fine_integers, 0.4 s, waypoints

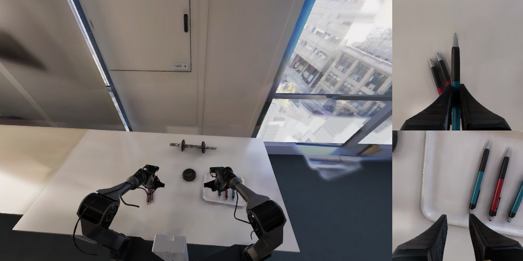R 289 -146 89, 10 7 -99, 11 -99 -6, 29. L 298 235 68, 25 5 -97, -12 -99 -8, 9. Camera -100 -42 952, 71 4 -71, 6 -100 1
28856,-14640,8850,-30715,-1691,-1563,2939,29753,23470,6788,-30497,1939,-3841,900

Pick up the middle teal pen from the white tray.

30245,-17111,7940,-31438,1686,-2274,2998,28986,21841,6490,-30791,-3096,-3108,0
